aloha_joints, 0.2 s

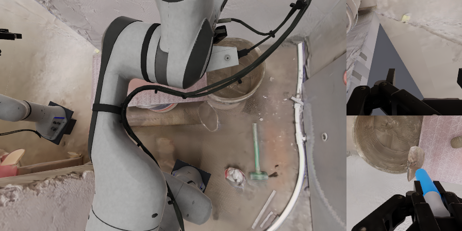R joints -4 -24 10 -113 5 105 -26, 483 -391 643, 26 4 -96, -49 87 -9, 23. L joints 4 -63 7 -161 2 127 7, 350 529 515, 48 -1 -88, 0 100 -1, 89. Camera 216 -520 1168, 7 24 -97, 38 -90 -20
[0.069, -1.098, 0.127, -2.818, 0.038, 2.220, 0.118, 1.00, -0.063, -0.416, 0.180, -1.968, 0.088, 1.829, -0.446, 0.26]

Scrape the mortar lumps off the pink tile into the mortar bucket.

[0.069, -1.098, 0.127, -2.818, 0.038, 2.220, 0.118, 1.00, -0.052, -0.457, 0.231, -1.984, 0.068, 1.799, -0.372, 0.00]
